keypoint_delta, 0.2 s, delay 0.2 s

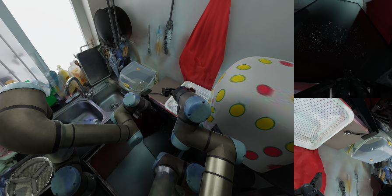R 147 486 495, -3 52 85, -100 -1 -3, 88. L 37 747 550, 40 82 41, -72 0 69, 0. Camera 1104, 0 75 66, 100 0 0

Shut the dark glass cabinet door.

L506500503504499498498499504
